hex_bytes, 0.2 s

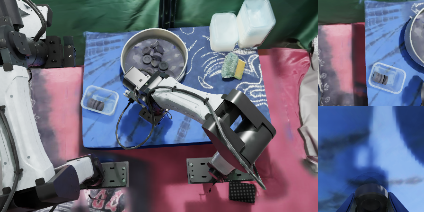R -17 834 232, -1 100 1, 57 -1 82, 30. L -266 563 311, -1 89 46, 100 -1 3, 98. Camera 869, -1 95 30, 100 1 0

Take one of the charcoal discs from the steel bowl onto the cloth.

7F47FB83B7E87FB7F4BE7800800800800800800000
